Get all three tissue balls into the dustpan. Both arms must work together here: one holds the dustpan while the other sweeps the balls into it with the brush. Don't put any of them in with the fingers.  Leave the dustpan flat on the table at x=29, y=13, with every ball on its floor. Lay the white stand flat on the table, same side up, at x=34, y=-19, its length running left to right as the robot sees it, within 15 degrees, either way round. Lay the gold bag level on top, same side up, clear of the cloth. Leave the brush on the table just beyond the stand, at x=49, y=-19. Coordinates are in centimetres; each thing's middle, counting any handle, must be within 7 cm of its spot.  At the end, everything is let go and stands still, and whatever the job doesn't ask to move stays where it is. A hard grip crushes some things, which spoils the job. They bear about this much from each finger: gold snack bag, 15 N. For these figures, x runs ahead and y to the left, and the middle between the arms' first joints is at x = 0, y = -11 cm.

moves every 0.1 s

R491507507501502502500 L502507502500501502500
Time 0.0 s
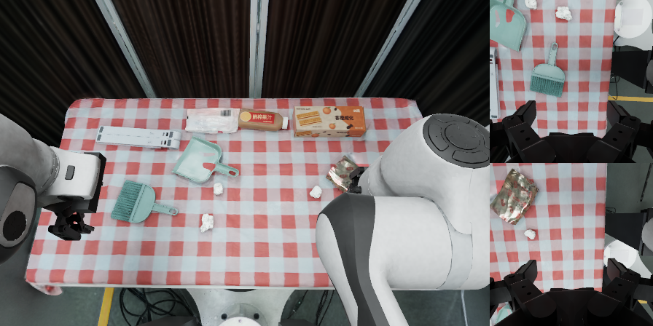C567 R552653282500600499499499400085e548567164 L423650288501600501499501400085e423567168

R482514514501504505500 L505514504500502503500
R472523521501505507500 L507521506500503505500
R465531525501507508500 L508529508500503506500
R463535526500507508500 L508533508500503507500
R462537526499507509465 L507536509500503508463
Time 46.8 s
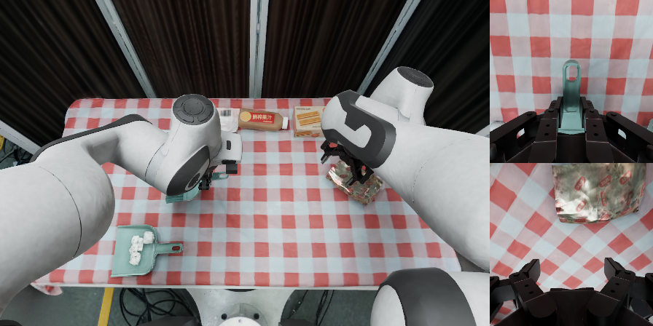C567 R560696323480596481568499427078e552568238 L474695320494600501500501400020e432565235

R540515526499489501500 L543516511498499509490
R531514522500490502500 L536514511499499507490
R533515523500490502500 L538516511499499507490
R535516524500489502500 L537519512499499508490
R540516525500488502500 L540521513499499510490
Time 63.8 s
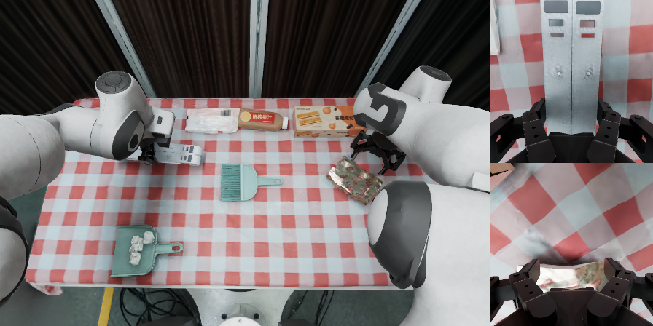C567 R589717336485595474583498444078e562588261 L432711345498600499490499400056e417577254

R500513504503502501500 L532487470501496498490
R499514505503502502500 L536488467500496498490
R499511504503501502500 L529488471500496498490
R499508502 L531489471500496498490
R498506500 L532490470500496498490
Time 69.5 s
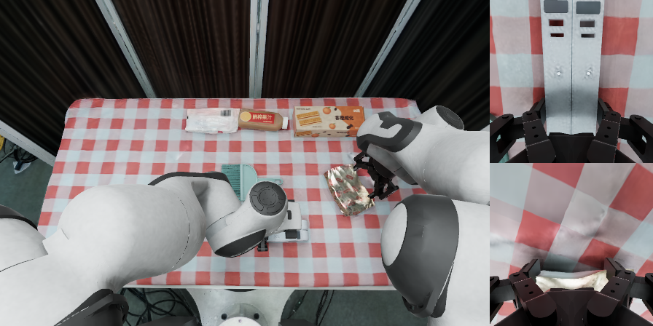C567 R585722323475596488542500409078e562580254 L509723288500600500501500400056e447574245

R501503502 L499498499
R501502502 L499498499
R500501503 L499498499
R500500503 L499498499
R500499502 L499498499
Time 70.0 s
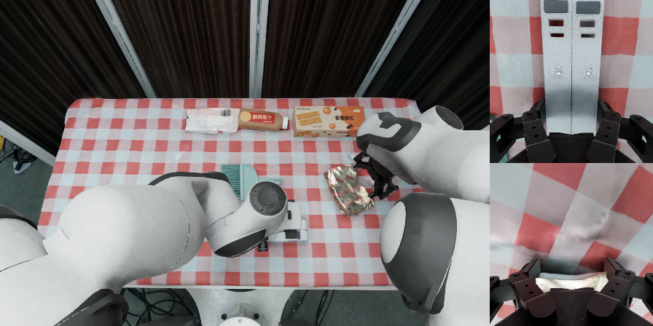C567 R585723323475596488542500409078e562581255 L509723288500600500501500400056e447574245

L499498499
L499498499
L499498499
L499498499
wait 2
L499500498
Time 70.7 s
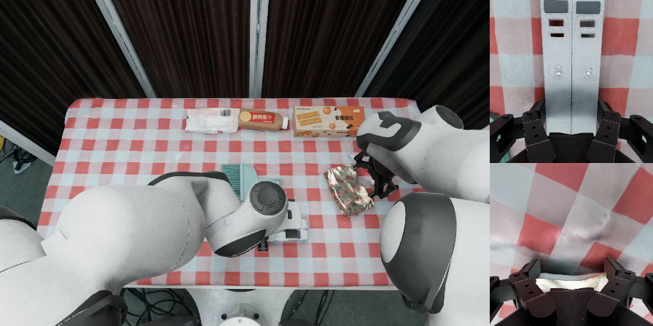C567 R585723323475596488542500409078e562581255 L509723288500600500501500400056e447574245

L498500498
L499500498
L499500498
hold
hold
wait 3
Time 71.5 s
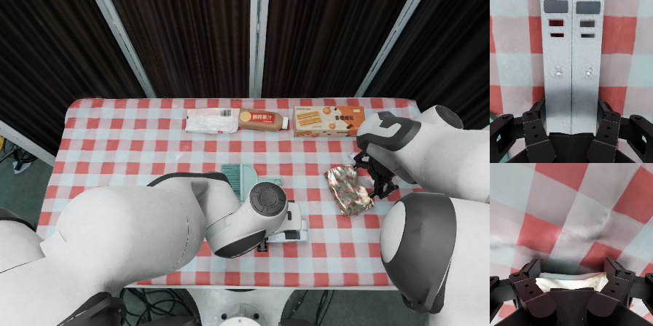C567 R585723323475596488542500409078e562581255 L509722288500600500501500400056e447574245

L500500501500500499522
L500500500500500499522
L500500500500500499522
L500501500500500499517
L500501500500500500505
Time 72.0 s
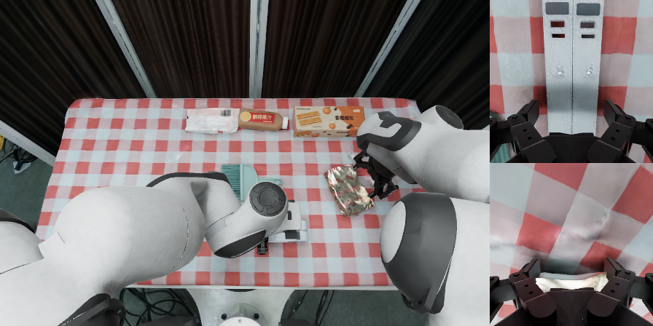C567 R585723323474596488542500409078e562581255 L509722288500600500501500400078e447573244

L500502500
L500502500
L500502500
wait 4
L501489501
L501477501
L511467506500498498500
L519460510500496497500
L523460512500496496500
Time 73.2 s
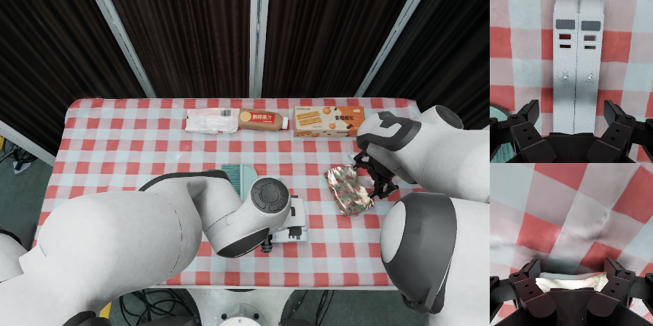C567 R585723323474596488542500409078e562581255 L512715289502600502504501400078e445571241

L531470517500495495500
L538480519499494494500
L543489522498492493500
L537496517497493495500
L542502516497492495500
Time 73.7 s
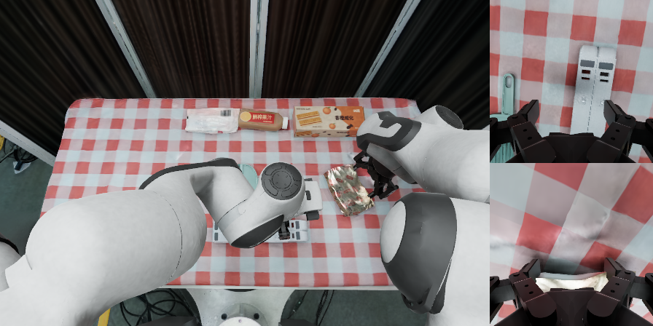C567 R585723323474596488542500409078e562581255 L523706296510599506511504401078e446571240

L546506517497492494500
L551508520497491493500
L543508519498492494500
L544509522498492493500
L546510524499491493500
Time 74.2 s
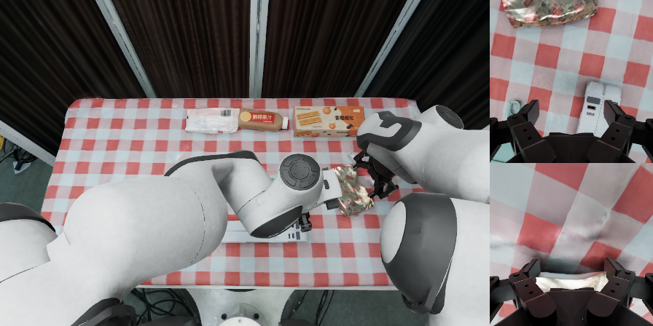C567 R585723323474596488542500409078e562581255 L536706301516598506521503402078e450576245

L548510525499491493500
L543509522499492494500
L539511520499494494500
L534512518499494495500
L530513517499495495500
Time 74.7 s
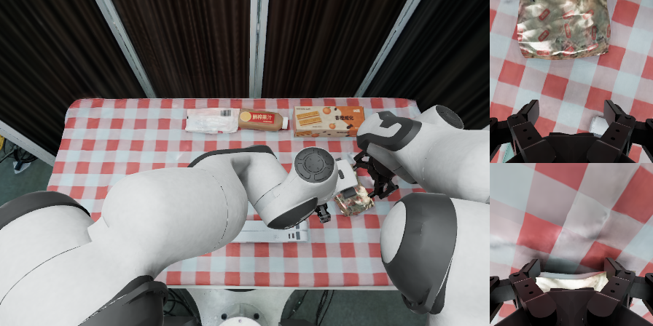C567 R585723323474596488542500409078e562581255 L548708307522597508529502404078e456581250

L526512515499495496500
L524511514499496497500
L521510512499496497500
L519509511500496497500
L518508510500497497500
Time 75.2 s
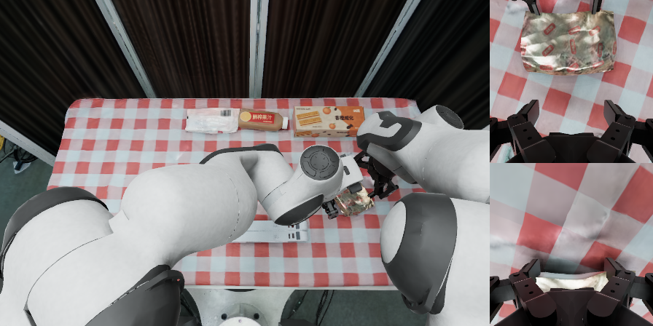C567 R585723323474596488542500409078e562581255 L553710310525596509532501405078e458585252

L517508510500497498500
L517508510499497498500
L515507509499497498500
L512507508
L510506507
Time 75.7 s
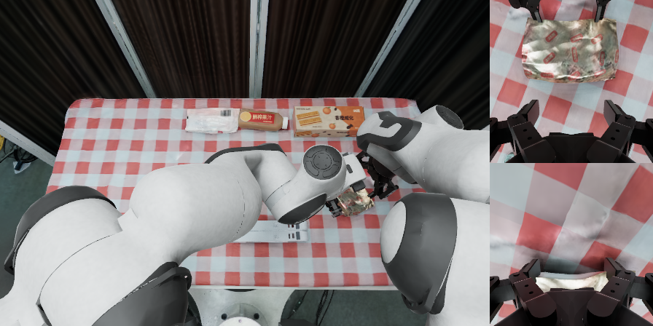C567 R585723323474596488542500409078e562581255 L556710311526596510534500406078e460587253

L509506506
L508505505
L508505504
L506504503
L503502502
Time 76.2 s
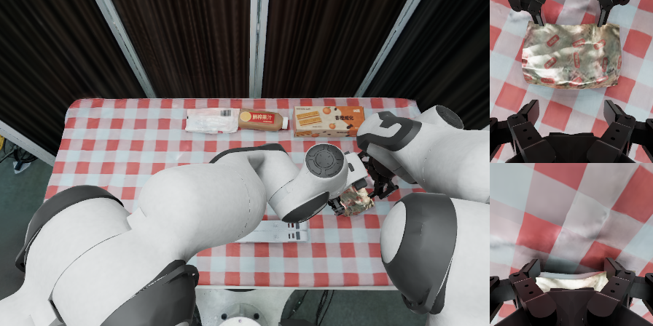C567 R585723323474596488542500409078e562581255 L558712312527596510535499407078e462588254

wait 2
L498498500
L498498499
L498498499
L498498499
L498498499
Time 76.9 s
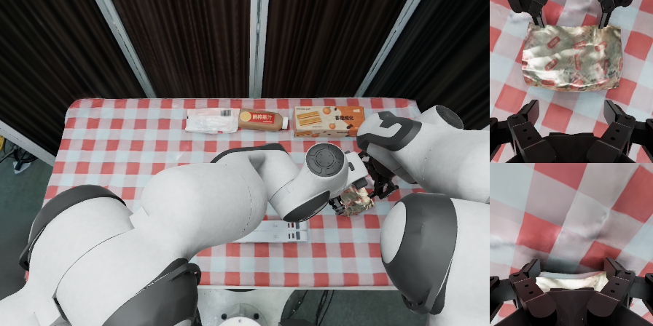C567 R585723323474596488542500409078e562581254 L558712313527596509536499407078e462589254

L498498499
L498498499
L498499499
R504499495500502500500 L500505497500497500500
R507497491500505500500 L501511496500493500500
R510496488500506500500 L501518495500493500500
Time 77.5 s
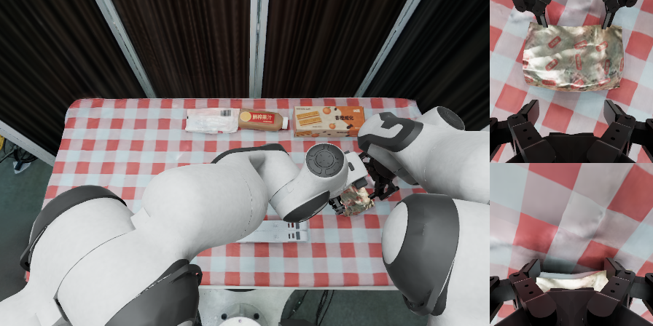C567 R586723322474596488540499408078e562580254 L558713313527596510537500407078e463589254

R511495487501507500500 L502523494500494501500
R511496489501506500500 L502525495500496500500
R508497493501505500500 L502520497
R505500497501503499500 L502518499
R502502500 L502516499
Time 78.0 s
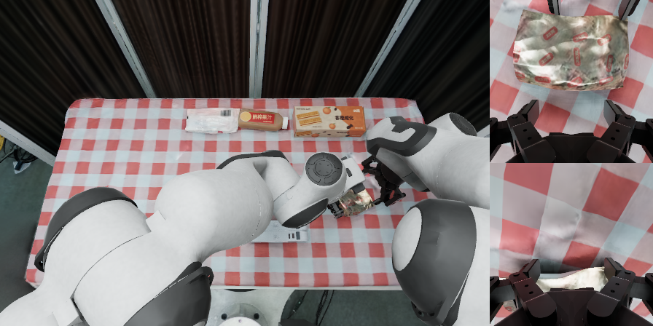C567 R588721318473596489535499406078e563578251 L558718311526596511539500408078e465591254

R501504502 L502515500
R502505502 L503516499
R502505503 L503514499
R502507503 L504514499
R502508504 L504514500
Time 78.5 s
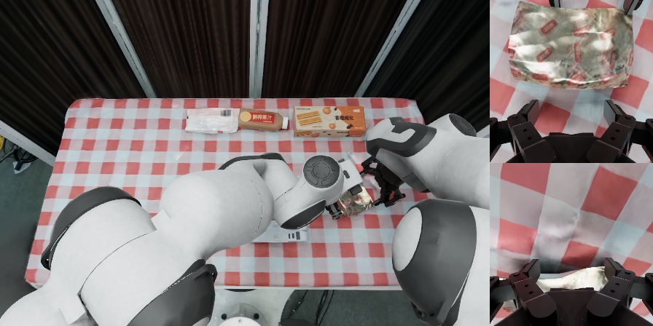C567 R588721318473596488535499406078e563578251 L558721311526596511539500408078e466593255

R502508504 L504511500
R502507504 L504510501
R502507504 L504508501
R502507505 L505507501
R502507504 L505507501
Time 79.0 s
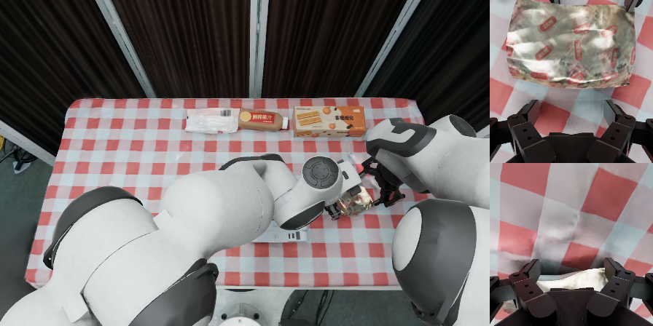C567 R589722318473596490534499406078e563579251 L558722311526596511539500408078e466593255

R501506503 L505507501
R500505502 L505506501
R500503502 L504505501
R501501502 L502503502
R502499502 L501501502
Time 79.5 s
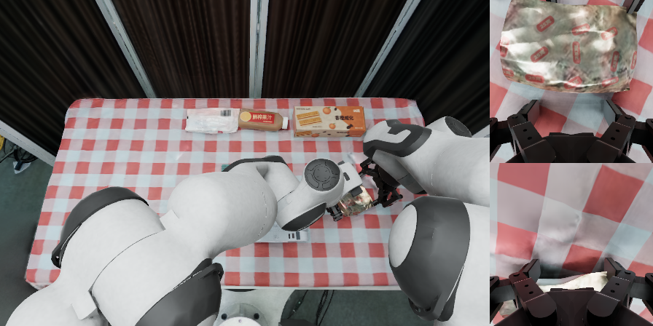C567 R588724318474596490534499406078e563579253 L559724311526596511541499409078e468595255

R503498502 L499499502
R503498502 L499498501
R501499501 L499498500
L498499500
L498499499
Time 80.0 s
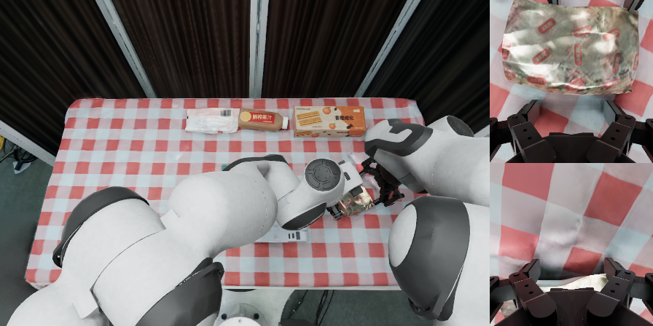C567 R589723319474596490534500406078e563579253 L559724312526596512541500409078e468595255

L498499499
L498499499
L498499499
L498499499
L498499499
L498499499
R495499502 L498499499
R491499503500498501500 L498499499
R487499505 L498499499
R485500505500496500500 L498499499
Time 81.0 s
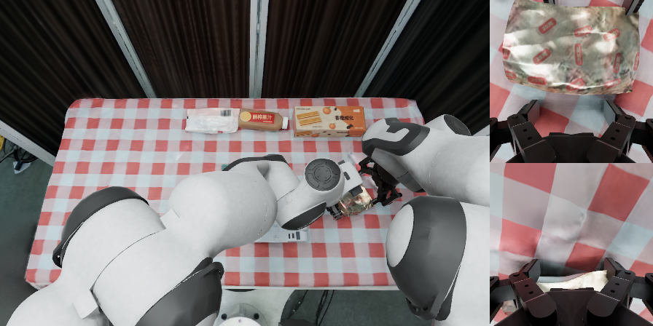C567 R587723319474596489536499407078e562580253 L559724312526596512541500409078e468595255

R488500504 L499499499
R489500504 L499499498
R491500503500498500500 L499499498
R492500503 L499499498
R491500503500498500500 L499499498
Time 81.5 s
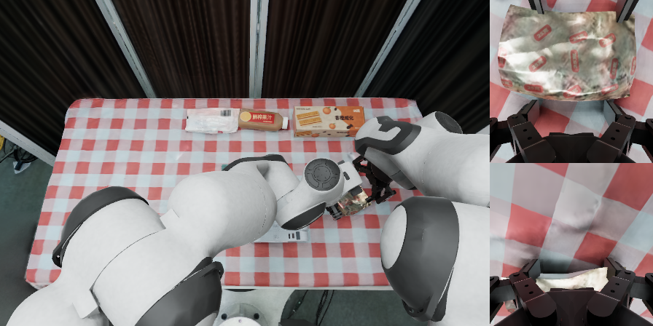C567 R583723320473596489539500408078e561580253 L559724312526596512541500409078e468595255

R490500504500497500500
R489500504500497500500
R491500503
R493500502
R495500501 L502499499
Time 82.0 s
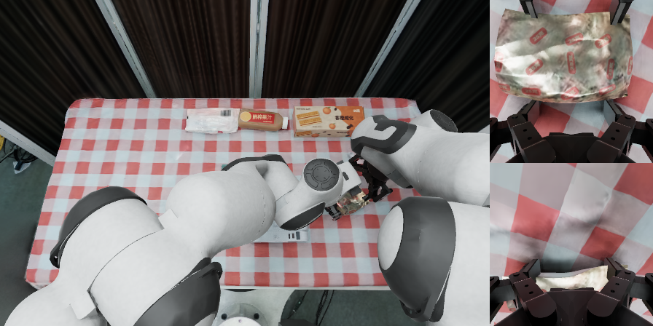C567 R581723321473596489540500409078e560580253 L558724311526596512541500409078e467595255

R496500501 L503499500
R497500500 L503500500
R497500500 L503500499
R498500500 L503500499
L503500499
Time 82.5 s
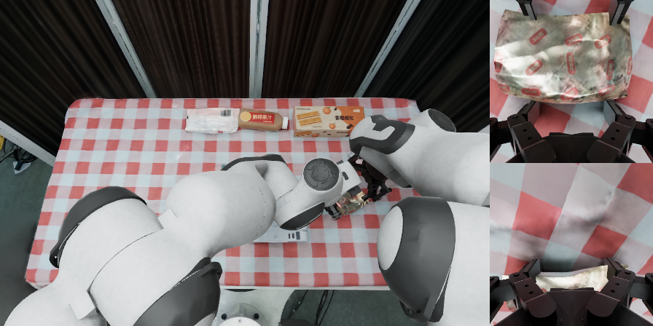C567 R580723322474596488542500409078e560580254 L558724312526596512541500409078e467595255

L503500499
L503499499
L503499499
L503499499
L503499499
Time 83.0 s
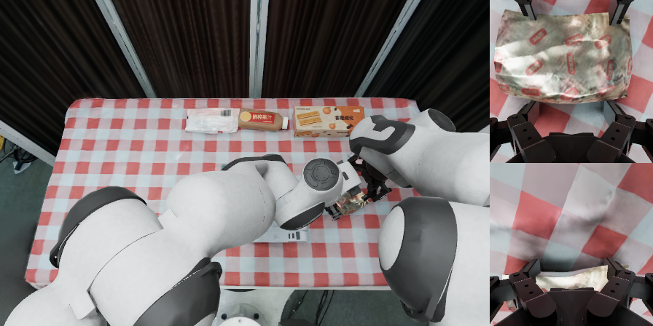C567 R580723321474596488542500409078e561580253 L558724312526596512541500409078e467594255

L503500499
R500487500 L500485499
R501474500 L497471499
R491465494500503500500 L487464495500503500500
R481458486500505500500 L476461491500505500500
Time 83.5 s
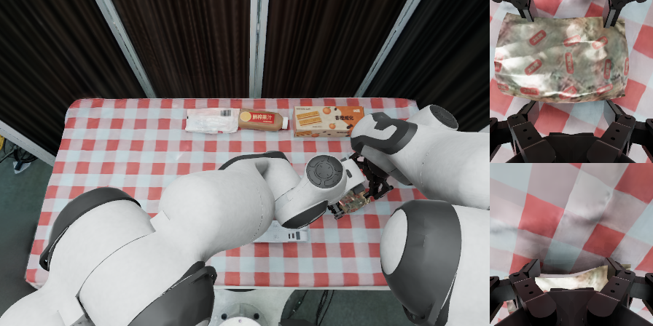C567 R581721322475596488541499409078e560579252 L559719311526596512541500409078e466592254

R470462477500507501500 L464469485499507500500
R462470469500507500500 L455480481499508501500
R458478464500508500500 L450490478498508501500
R458484463501508500500 L450495477498508500500
R460488465502509500500 L451498477498508499500
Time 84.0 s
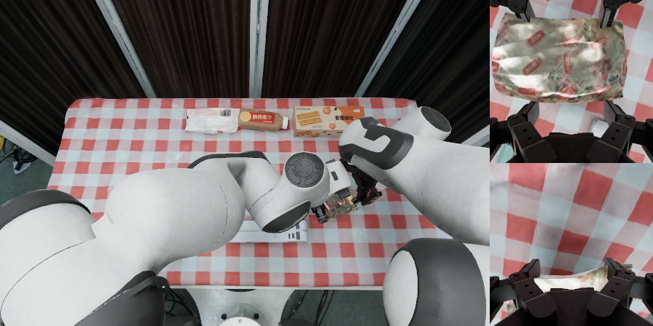C567 R568712315473596489532497405078e556570241 L545710306526596509530501405078e454581250

R461490466503509500500 L453500478499508498500
R461492467503509501500 L453501479499507499500
R461492468503509501500 L453501480499507499500
R461493468503510500500 L454501480499507499500
R461492469503510500500 L454500480500507498500
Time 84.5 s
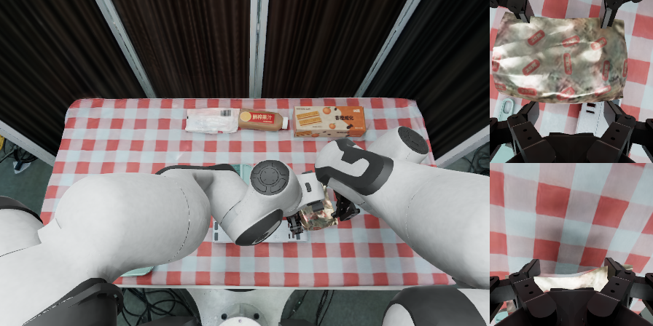C567 R554712306473596491522497402078e552566233 L530710299526596505519500402078e445575247

R461493469503510500500 L454501481500507498500
R461493469503509501500 L455501481500507498500
R462494469503509501500 L455501481500506499500
R463495470503509500500 L456501481500506499500
R463496470503509500500 L457503481500506499500
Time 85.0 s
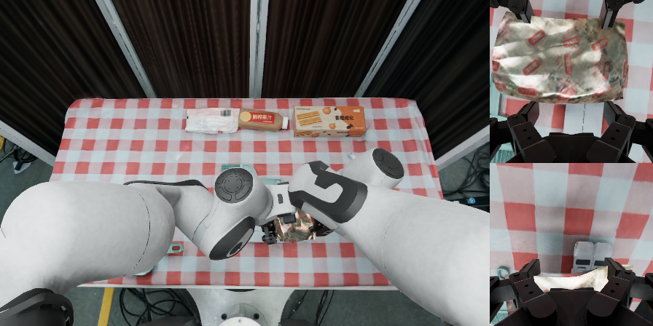C567 R539712296472596494511497401078e548563226 L515710293527596502509499400078e436571244

R465497471504509500500 L458504482501506499500
R475496478504507500500 L469503487501504499500
R480499481503506500500 L474505489501503499500
R484500484503506500500 L478507491501503499500
R486502485503505500500 L480508492
